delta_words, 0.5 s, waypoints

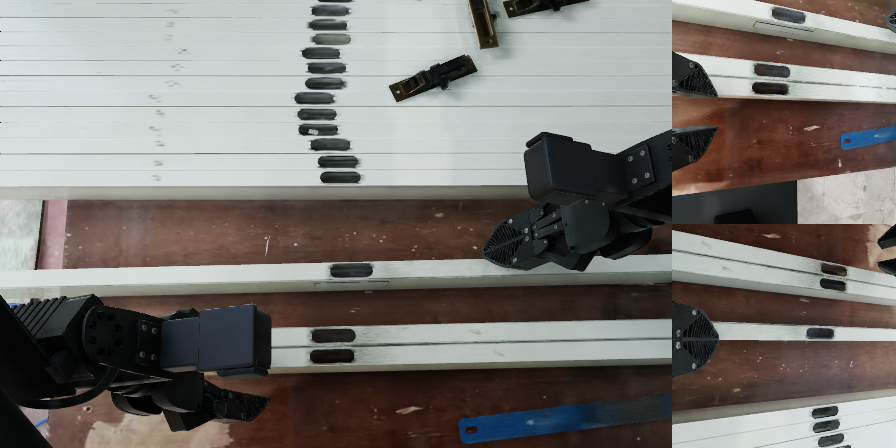R 163 715 240, -50 86 -1, -3 0 100, 0. L -78 716 105, 47 88 1, 2 0 -100, 28. Camera 781, 0 94 35, 100 0 0

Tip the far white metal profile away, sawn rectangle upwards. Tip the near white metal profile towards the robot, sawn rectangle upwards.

R right 4 down 9 tipaway 0 L left 1 down 9 near 1 tipaway 0 close 1
